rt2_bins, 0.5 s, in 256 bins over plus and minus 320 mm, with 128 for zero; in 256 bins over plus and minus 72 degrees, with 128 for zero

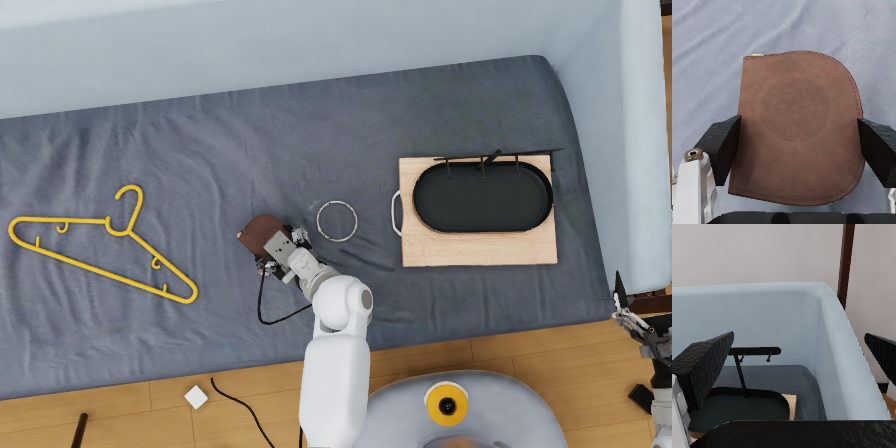R 373 -271 361, 100 3 -1, 3 -100 -6, 97. L 544 352 55, 54 45 -71, 64 -77 0, 77. Camera 325 245 1459, 17 -3 -99, -13 -99 0

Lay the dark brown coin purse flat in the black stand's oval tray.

0 128 128 128 128 128 128 0 126 74 134 128 129 99 159
